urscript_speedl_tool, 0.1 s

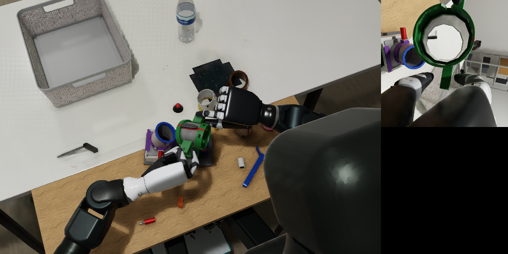R 22 873 502, -92 40 3, -40 -92 -1, 27, tips -21 50 217, -14 93 210, -21 60 145, -42 70 137, -64 81 133. L -10 873 416, 45 34 83, 88 -32 -35, 23, tips 24 95 184, 18 140 182, 26 99 132, 45 106 120, 66 117 112. Camera 1107, 0 88 48, 100 0 0

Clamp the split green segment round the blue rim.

speedl(in_tool([-0.004, 0.008, -0.004, -0.01, -0.02, -0.01]), a=5) # right
rq_move(196) # right
set_thumb([0.000, 0.000, 0.000]) # right
set_index([0.000, 0.000, 0.000]) # right
set_middle([0.000, 0.000, 0.000]) # right
set_ring([0.000, 0.000, 0.000]) # right
set_little([0.000, 0.000, 0.000]) # right
speedl(in_tool([0.000, 0.000, 0.000, 0.00, 0.00, 0.00]), a=5) # left
rq_move(255) # left
set_thumb([0.000, 0.000, 0.000]) # left
set_index([0.000, 0.000, 0.000]) # left
set_middle([0.000, 0.000, 0.000]) # left
set_ring([0.000, 0.000, 0.000]) # left
set_little([0.000, 0.000, 0.000]) # left
